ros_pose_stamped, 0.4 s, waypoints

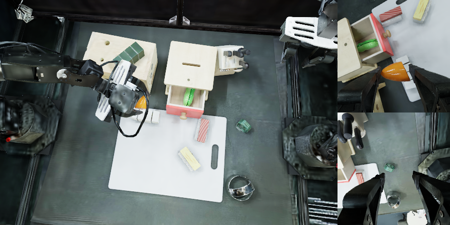R 173 -290 249, -1 -1 -100, -16 -99 1, 41. L 64 80 164, -7 -66 -75, -89 38 -25, 43. Camera -104 -3 728, 25 2 -97, 8 -100 0
right_pose: {position: {x: 0.1725, y: -0.2896, z: 0.2492}, orientation: {x: 0.997, y: -0.083, z: -0.005, w: 0.003}}
right_gripper: {position: 0.0414}
left_pose: {position: {x: 0.0643, y: 0.0798, z: 0.1640}, orientation: {x: 0.480, y: -0.803, z: 0.283, w: 0.211}}
left_gripper: {position: 0.0428}

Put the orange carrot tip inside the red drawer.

right_pose: {position: {x: 0.1725, y: -0.2896, z: 0.2490}, orientation: {x: 0.997, y: -0.083, z: -0.005, w: 0.004}}
right_gripper: {position: 0.0419}
left_pose: {position: {x: 0.0853, y: 0.0285, z: 0.1755}, orientation: {x: 0.310, y: -0.917, z: 0.211, w: 0.138}}
left_gripper: {position: 0.0387}
